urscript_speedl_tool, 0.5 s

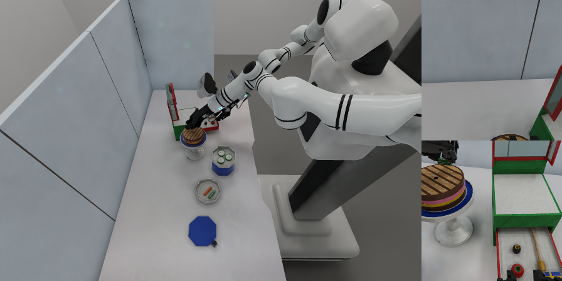R 35 637 679, -63 76 -14, -22 -1 98, 28. L -90 551 537, -71 71 2, 2 0 100, 21. Camera 730, 0 77 64, 100 0 0

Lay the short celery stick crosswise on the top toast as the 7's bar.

speedl(in_tool([0.000, 0.000, 0.000, 0.00, 0.00, 0.00]), a=5) # right
rq_move(137) # right
speedl(in_tool([-0.015, 0.005, 0.021, 0.02, 0.00, -0.02]), a=5) # left
rq_move(199) # left
